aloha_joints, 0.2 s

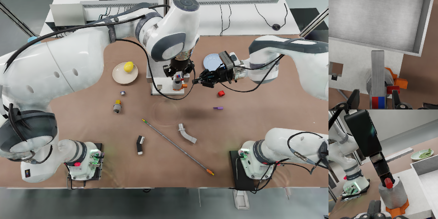R joints -17 -18 39 -151 97 101 -115, 326 -134 324, -14 96 -25, 94 5 -32, 0. L joints -78 18 19 -86 -5 105 -68, 336 -44 354, 4 -1 -100, 19 -98 1, 44. Camera -54 20 937, 35 1 -94, -1 -100 -1
[-1.360, 0.317, 0.339, -1.495, -0.081, 1.840, -1.193, 0.52, -0.302, -0.312, 0.682, -2.630, 1.697, 1.763, -2.014, 0.00]

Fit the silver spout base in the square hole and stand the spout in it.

[-1.361, 0.308, 0.339, -1.484, -0.079, 1.826, -1.188, 0.85, -0.302, -0.312, 0.682, -2.630, 1.697, 1.763, -2.014, 0.48]
